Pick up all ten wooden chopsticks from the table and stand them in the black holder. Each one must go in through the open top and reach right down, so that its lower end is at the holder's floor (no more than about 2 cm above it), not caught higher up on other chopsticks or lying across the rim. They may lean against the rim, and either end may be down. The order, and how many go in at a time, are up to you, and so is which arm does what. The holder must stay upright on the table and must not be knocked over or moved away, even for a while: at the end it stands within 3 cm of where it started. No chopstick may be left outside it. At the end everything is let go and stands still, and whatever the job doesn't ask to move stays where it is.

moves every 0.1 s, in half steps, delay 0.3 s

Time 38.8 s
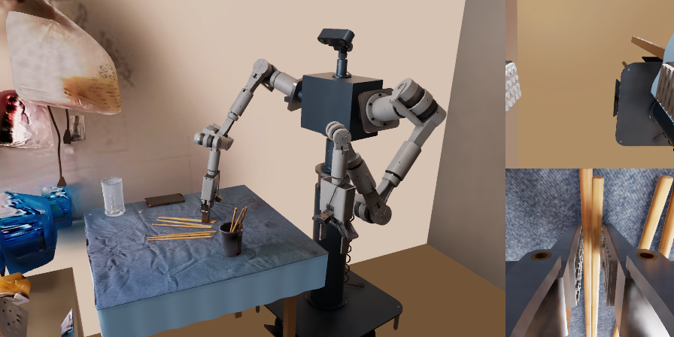C520 R453696636484599504482501402011e469633703 L556660518499600501445498583082e592638534

R498472499
R498470499
R498482499
R499494497
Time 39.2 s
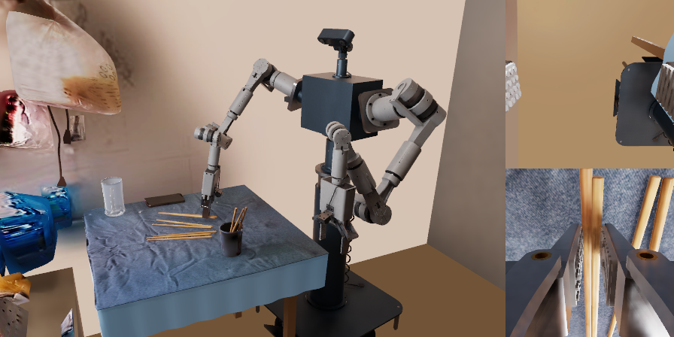C520 R453690636484599504482501402011e467631702 L556660518499600501445498583082e592638534

hold
hold
hold
R509496487497504498490e502498494
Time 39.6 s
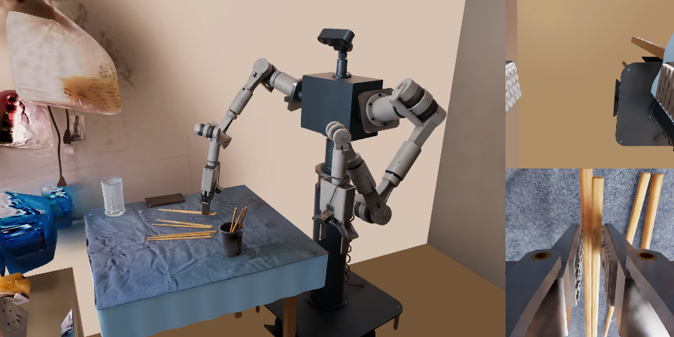C520 R453687635484599504482501402011e467630701 L556660518499600501445498583082e592638534

R528482451485512487490e504494483
R552458405468524472490e507490471
R574428364457534457490e511484459
R590390337450540445490e515478450
R594348327447544435490e518476445
R589312331448544427490e518474445
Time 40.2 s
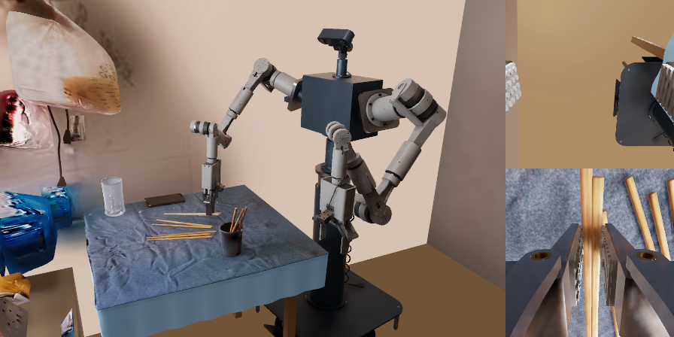C520 R461681622499599489468489406011e468628697 L556660518499600501445498583082e592638534

R576288351451540422490e518472447
R558284382458532423490e520474453
R536300414466524432490e517476461
R520340446475516447490e513480470
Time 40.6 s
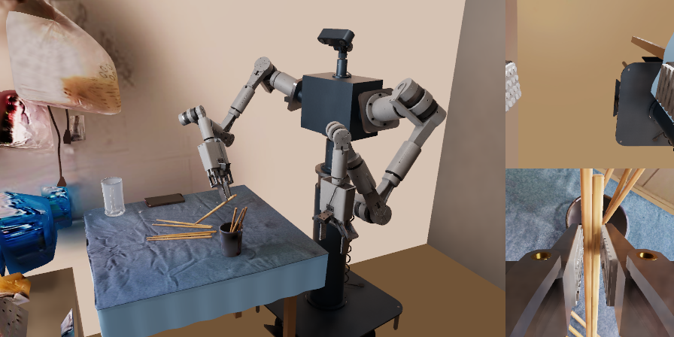C520 R480646586534578448431483429012e471623686 L556660518499600501445498583082e592638534

R509402472485510468490e508490484
R502464489493504488490e504498493
R501494498
hold
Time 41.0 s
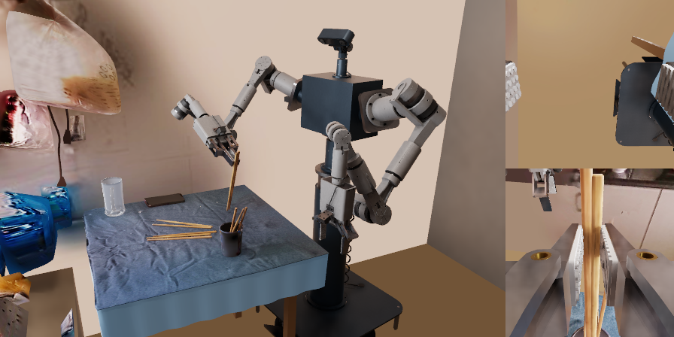C520 R487609569551544426417503444012e474619679 L556660518499600501445498583082e592638534

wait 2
R498522499e504508505
R494578501e516536523
R496638507e530562542
R503672517e541572554
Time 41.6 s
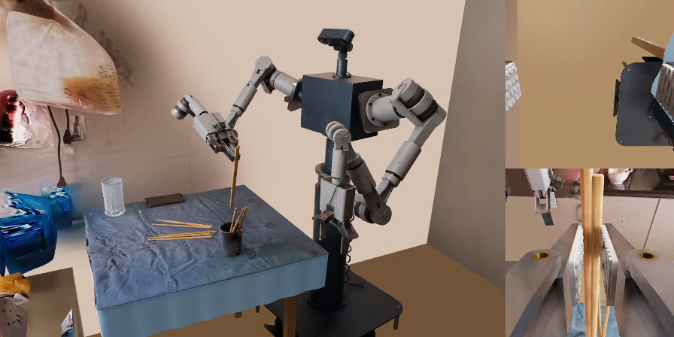C520 R487606568552541425417504445012e475620679 L556660518499600501445498583082e592638534

R509662523e542564552
R508610520e530542534
R505548511e513516513
R502508501
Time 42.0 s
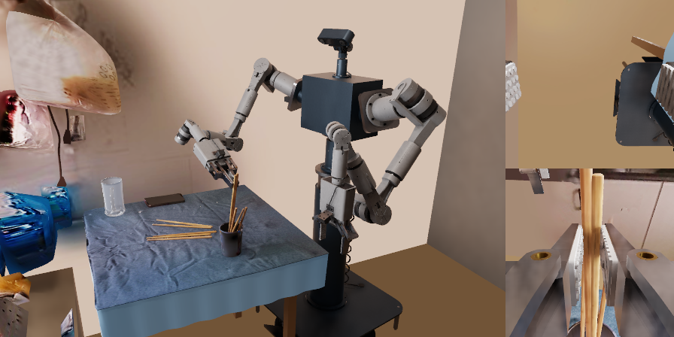C520 R486634570551541424416503445012e480630686 L556660518499600501445498583082e592638534

hold
hold
hold
hold
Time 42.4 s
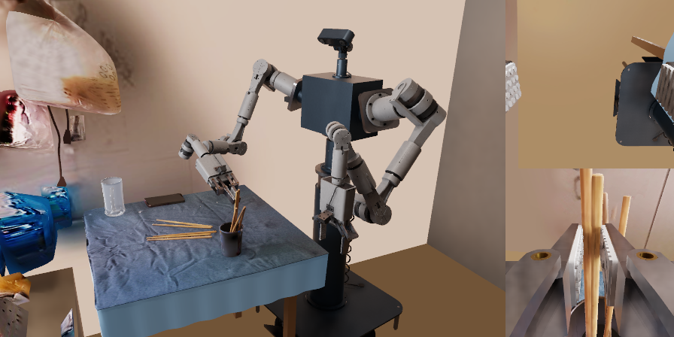C520 R487645572552541425416505445012e484635691 L556660518499600501445498583082e592638534

R501500503500500500526
R498498503500500500526
R498500503500500500524e476496515
R499500502500500500507e477496513
R498504503
hold
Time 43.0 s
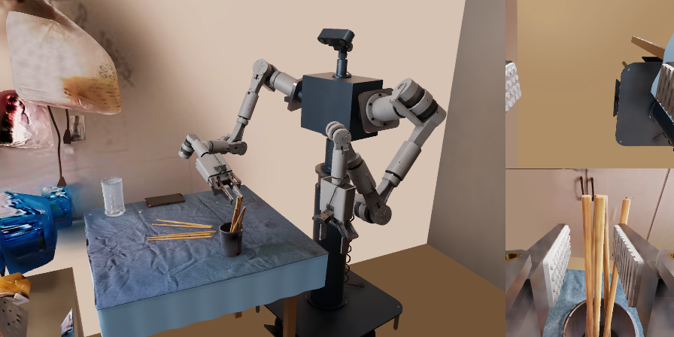C520 R487644572552540425416505445033e484635691 L556660518499600501445498583082e592638534

hold
R507510507504494508500e492494497
R523538530513476531500e476480493
R525570563523458559500e457466488
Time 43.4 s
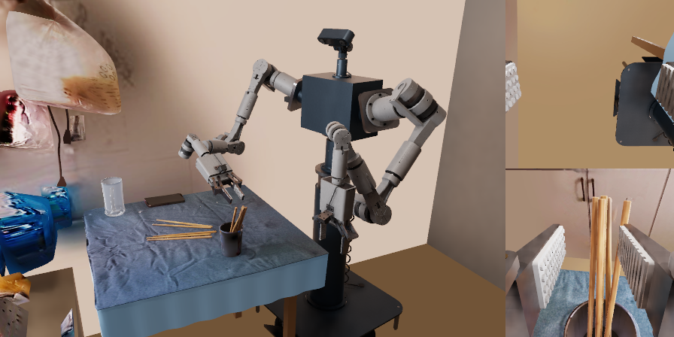C520 R487644572552540425417505445037e481635692 L556660518499600501445498583082e592638534

R496592599536446579500e442452485
R445592629545442591500e433438484
R389568644550446594500e432430486
R350530645552454591500e436428488
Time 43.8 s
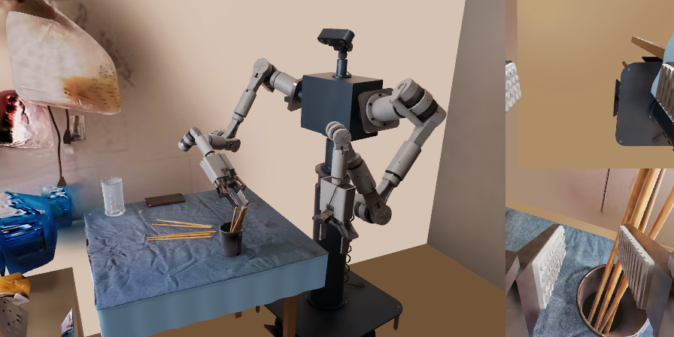C520 R491656582551566444432490427037e475630691 L556660518499600501445498583082e592638534

R344492629549466578500e445430489
R368468599538480559500e457444495
R417470560522490536500e475464498
R468484519507496514500e491486499
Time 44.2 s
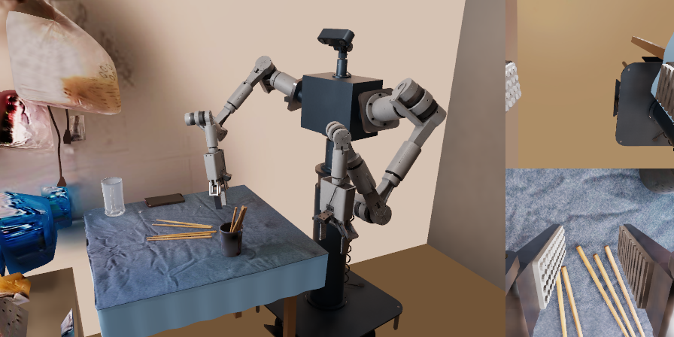C520 R467668613507599490473492404037e462617688 L556660518499600501445498583082e592638534

R493496503
hold
hold
hold
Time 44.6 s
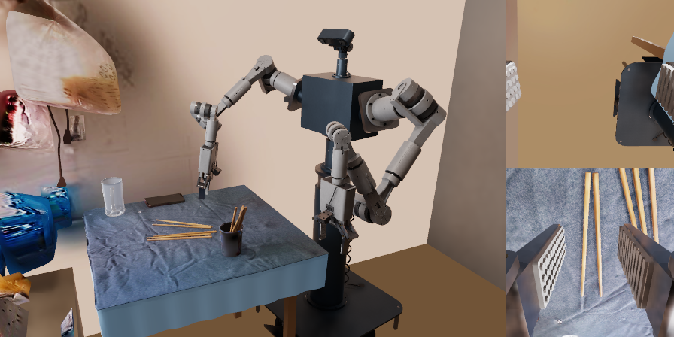C520 R453664624485599504481501402037e457610688 L556660518499600501445498583082e592638534

R499534497e507514504
R499610494e521546519
R501666503e534568532
R507642514e532558528
R507564512e515526513
R504516505
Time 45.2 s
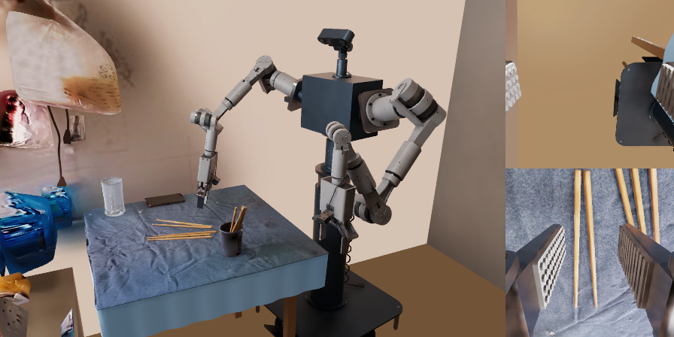C520 R451677622483599502481499402037e459615690 L556660518499600501445498583082e592638534

hold
hold
hold
hold
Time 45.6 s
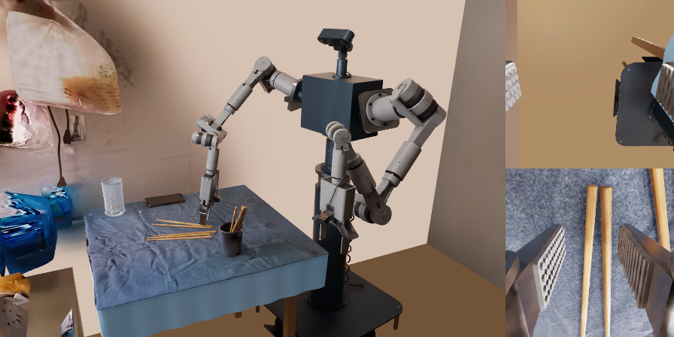C520 R453692625484599505481502402037e463621693 L556660518499600501445498583082e592638534

R501510496
R499520490
R500516493
R501514498
R500516500
R500514500
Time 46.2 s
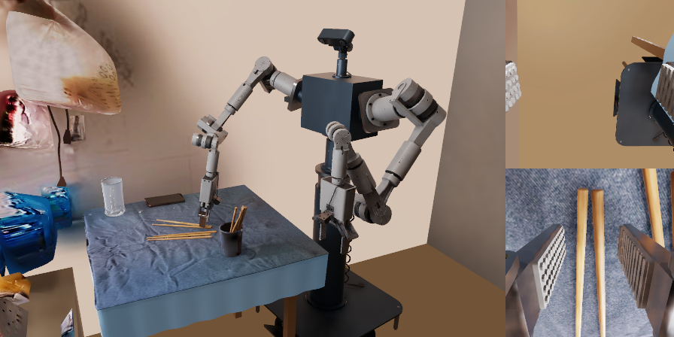C520 R452694624484599504481501402037e464622693 L556660518499600501445498583082e592638534

R502512501
R502510501
R500510500
R500502500
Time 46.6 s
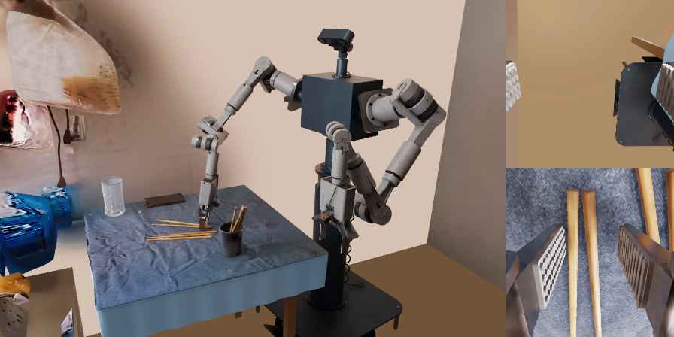C520 R452695622484599503481500402037e464622692 L556660518499600501445498583082e592638534

R500494500
R500494500500500500464
R500498500500500500464
R500500500500500500475
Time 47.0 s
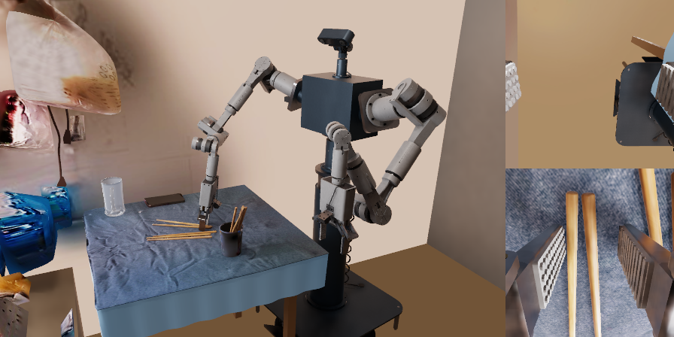C520 R452697622484599503481500402037e465622692 L556660518499600501445498583082e592638534

R500500500500500500489
R500500500500500500489
R502500501500500500489
R500490500
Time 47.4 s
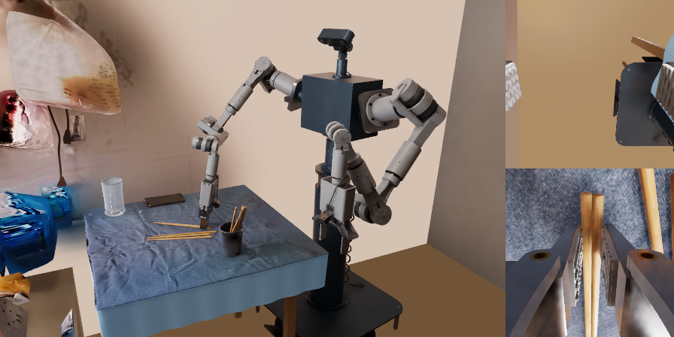C520 R452696622484599504481500402012e465622692 L556660518499600501445498583082e592638534

R500480500
R500474500
R498472499
R498472499
R498472499
R500470500
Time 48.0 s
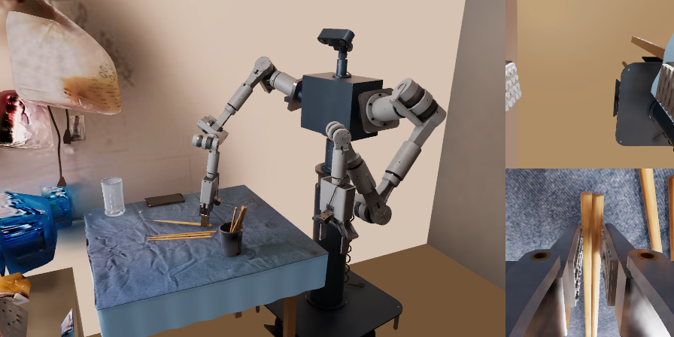C520 R453693623484599504481501402012e464621692 L556660518499600501445498583082e592638534

R500482500
R498496499
hold
hold
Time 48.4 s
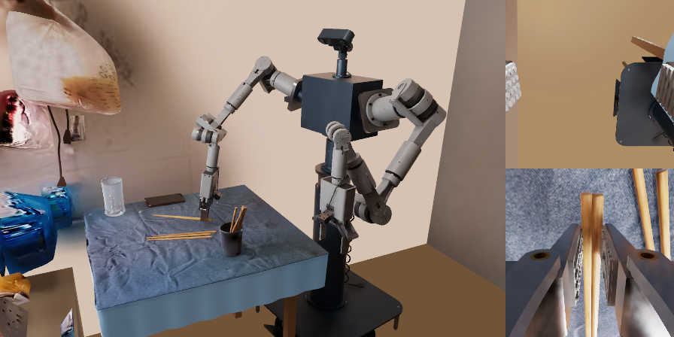C520 R453688623484599504481501402012e463620692 L556660518499600501445498583082e592638534

hold
R511494488496504495490e502500497
R543480454484512484490e508502491
R578456413468524469490e515508488
R602422381454534454490e523512487
R608384361445542442490e527514485
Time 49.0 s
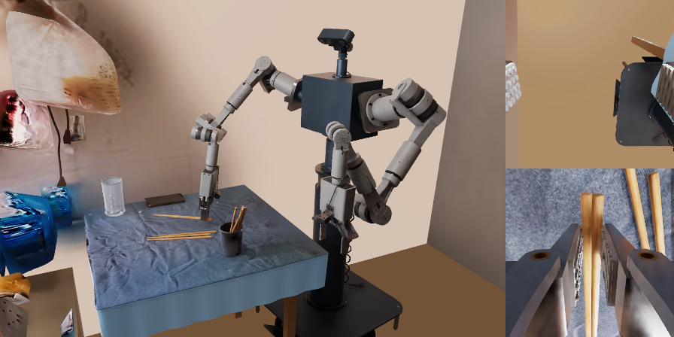C520 R455686621487599502478499402012e463620691 L556660518499600501445498583082e592638534

R602346359445546432490e532514481
R580310370446548426490e533512479
R552292393449544425490e531512482
R525294423454538428490e527510485
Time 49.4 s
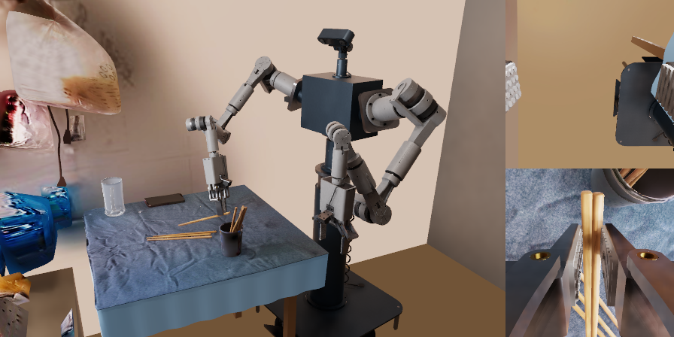C520 R475666594519592466448480417012e467621688 L556660518499600501445498583082e592638534

R502318451463532437490e525510488
R491360474472522452490e519506489
R491416489483512472490e512504493
R495470497493504488490e504502498
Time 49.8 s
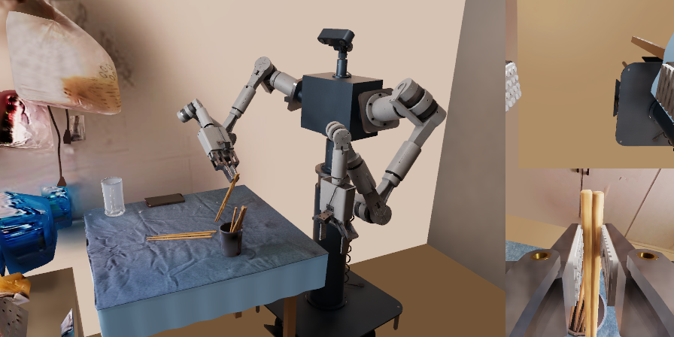C520 R485623573543555429417492444012e473623684 L556660518499600501445498583082e592638534

R498494499
hold
hold
hold
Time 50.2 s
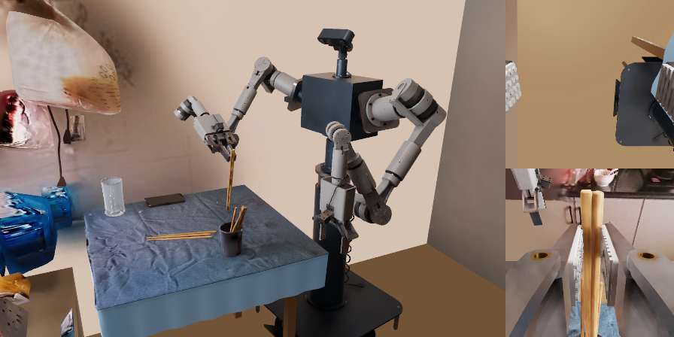C520 R484607571545539420413502452012e476625683 L556660518499600501445498583082e592638534

R500520500e504508505
R497568498e518528519
R494620498e532548536
R498650503e542558545
R503644509e541552542
R506600509e530534527
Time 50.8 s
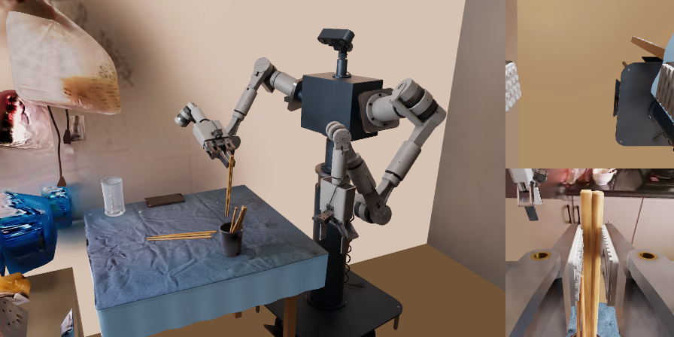C520 R482616570545538419412501452012e478628686 L556660518499600501445498583082e592638534

R504542505e514514512
R502510501
hold
hold
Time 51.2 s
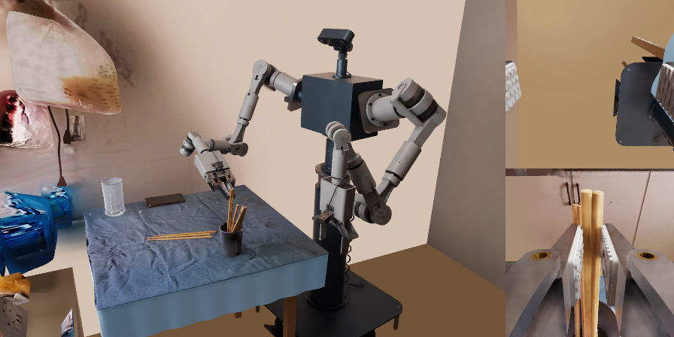C520 R482642572545539420412503452012e485637693 L556660518499600501445498583082e592638534

hold
R499498502500500500540
R499498504500500500540
R499498502500500500540e476498518
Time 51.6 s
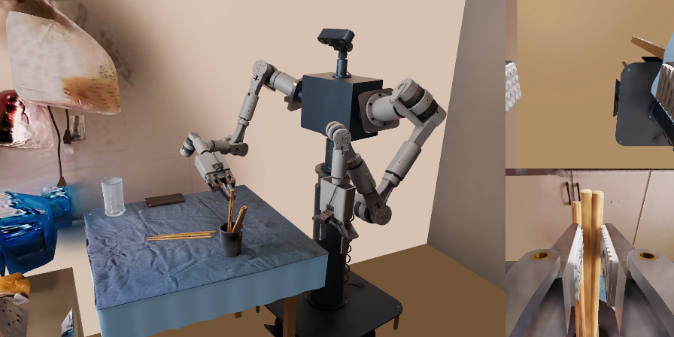C520 R483642572545539420412503452012e485638693 L556660518499600501445498583082e592638534

R499500502502500501522e476498518
R497504505502500501507
hold
hold
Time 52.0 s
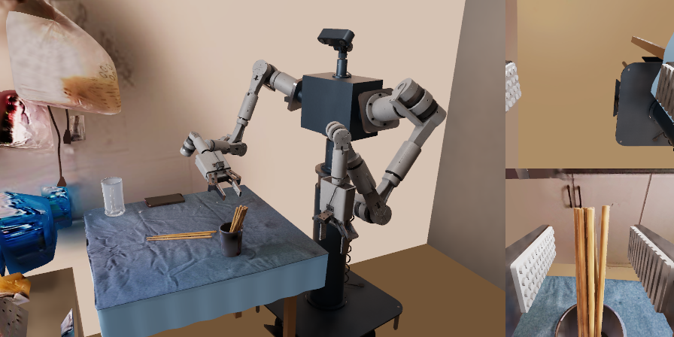C520 R483641572546538420412503452052e484638695 L556660518499600501445498583082e592638534

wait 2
R512510501503492509500e493494496
R539536507510474536500e476476482
R555568522517450564500e455452467
R534592549527430586500e439426454
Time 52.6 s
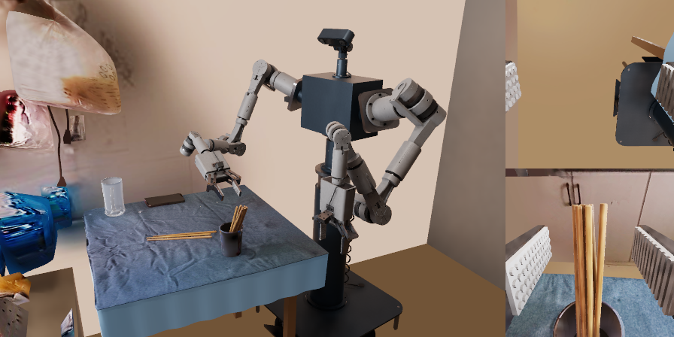C520 R483642572546539420413502451055e481636694 L556660518499600501445498583082e592638534

R480600576537422599500e432406447
R412580595542422606500e434394448
R356542603546430601500e440390457
R331500598546446589500e450396467
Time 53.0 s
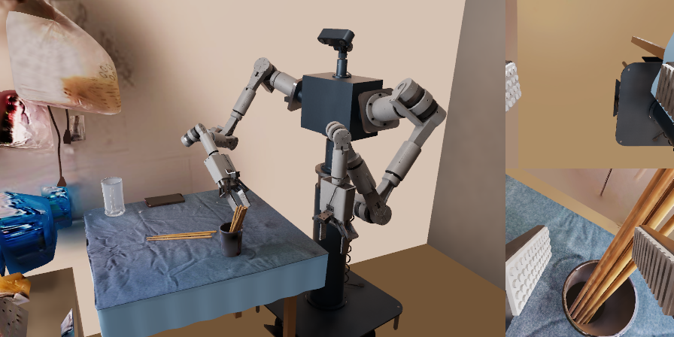C520 R491658581544574449447475419055e473626688 L556660518499600501445498583082e592638534

R347472578539462567500e463414475
R402468545524480540500e480446487
R461484515509494516500e492478494
R493496503
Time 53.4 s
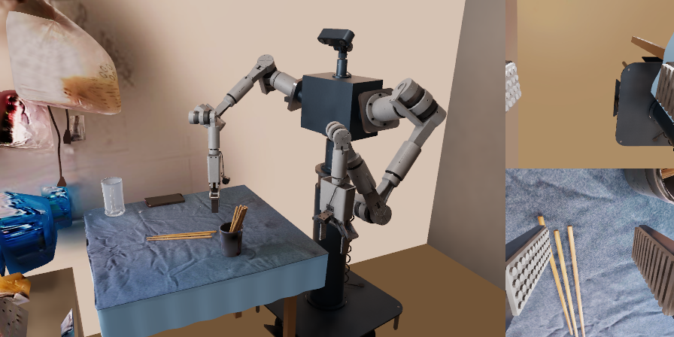C520 R463666602496600491506492401055e462606679 L556660518499600501445498583082e592638534

hold
hold
hold
R499536497e505516503
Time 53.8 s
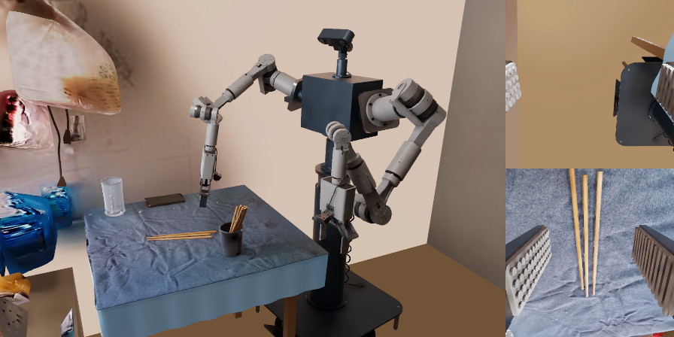C520 R454664606484599498512500401055e460600678 L556660518499600501445498583082e592638534

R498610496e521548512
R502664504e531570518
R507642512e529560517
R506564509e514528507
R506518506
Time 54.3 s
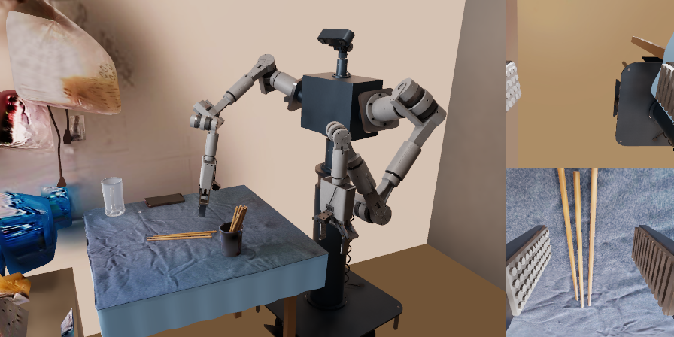C520 R453677604483598497512499401055e461604679 L556660518499600501445498583082e592638534

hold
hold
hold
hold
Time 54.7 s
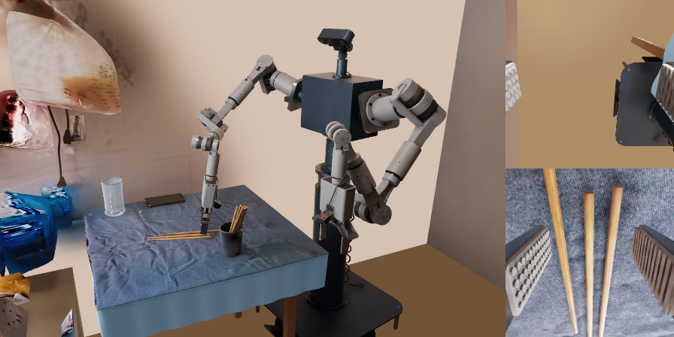C520 R453692607483599500512502401055e465611681 L556660518499600501445498583082e592638534

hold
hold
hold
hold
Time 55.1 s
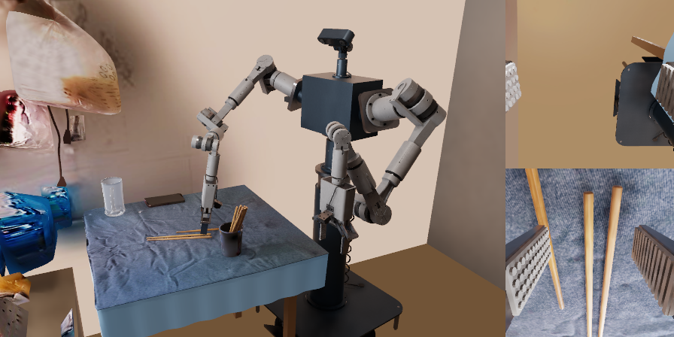C520 R453692607483599500512502401055e465611681 L556660518499600501445498583082e592638534

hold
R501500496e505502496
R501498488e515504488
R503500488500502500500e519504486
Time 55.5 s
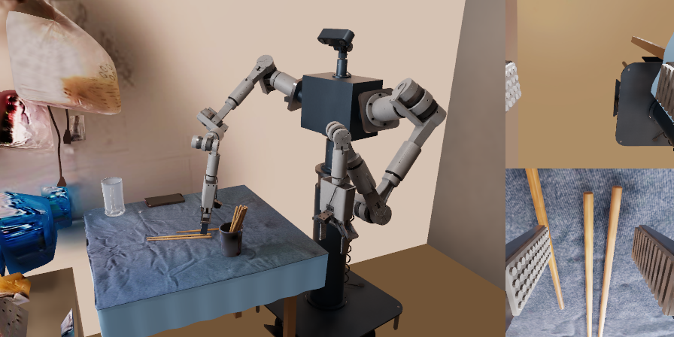C520 R454692607483599500512502401055e465611681 L556660518499600501445498583082e592638534

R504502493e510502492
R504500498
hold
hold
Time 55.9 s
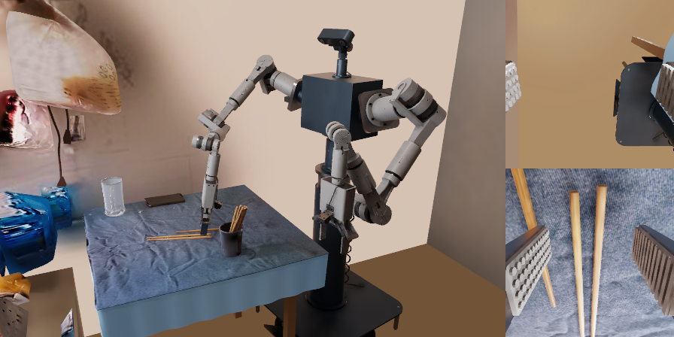C520 R454691605483599499512501401055e467612679 L556660518499600501445498583082e592638534

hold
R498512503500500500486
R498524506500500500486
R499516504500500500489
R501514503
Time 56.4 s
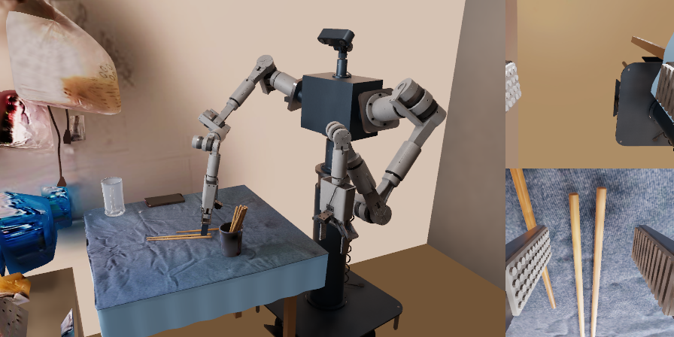C520 R454691604483599499512501401054e468612679 L556660518499600501445498583082e592638534

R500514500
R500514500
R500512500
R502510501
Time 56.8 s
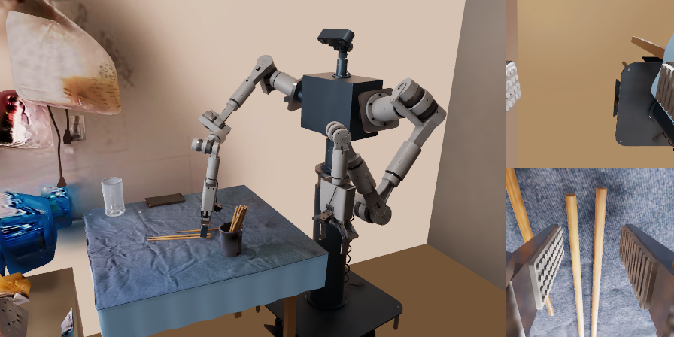C520 R454694605483599498511500401039e468613679 L556660518499600501445498583082e592638534

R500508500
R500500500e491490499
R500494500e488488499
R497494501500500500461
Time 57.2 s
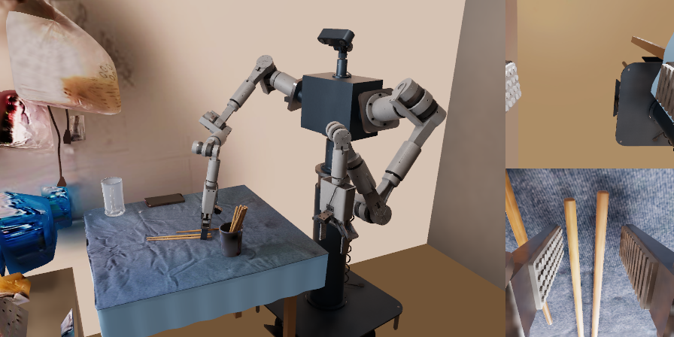C520 R454696605483599499511500401039e468613679 L556660518499600501445498583082e592638534

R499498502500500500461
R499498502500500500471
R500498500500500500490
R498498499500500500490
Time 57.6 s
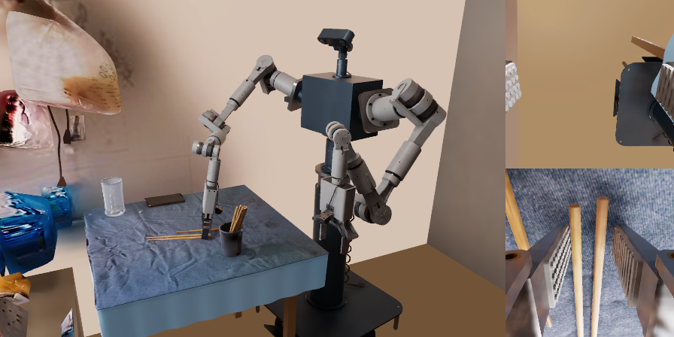C520 R455696605484599499512501401020e468612679 L556660518499600501445498583082e592638534

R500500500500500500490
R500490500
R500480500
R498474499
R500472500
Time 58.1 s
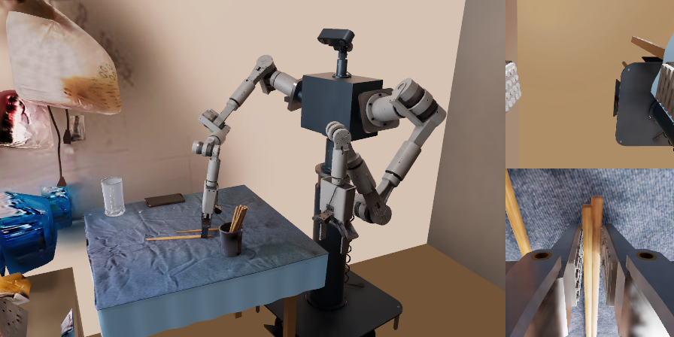C520 R454696605484599499512501401011e467612679 L556660518499600501445498583082e592638534

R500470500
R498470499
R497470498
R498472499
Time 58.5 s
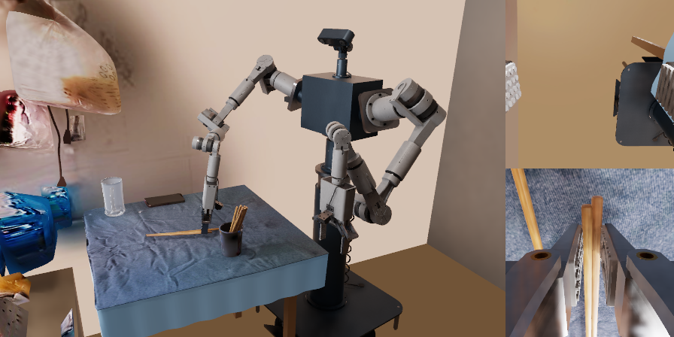C520 R455691605484599499512501401012e466611680 L556660518499600501445498583082e592638534

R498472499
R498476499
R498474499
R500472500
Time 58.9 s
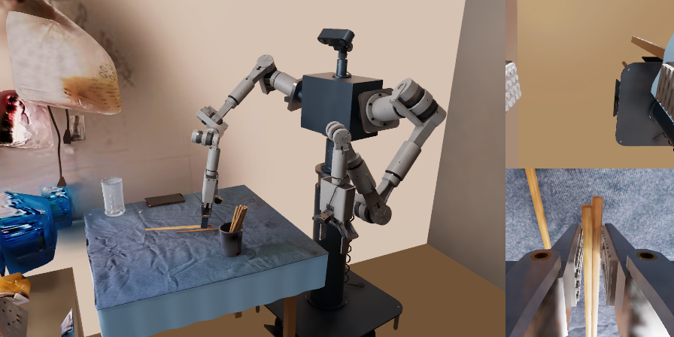C520 R454685605484599499512501401012e465609679 L556660518499600501445498583082e592638534

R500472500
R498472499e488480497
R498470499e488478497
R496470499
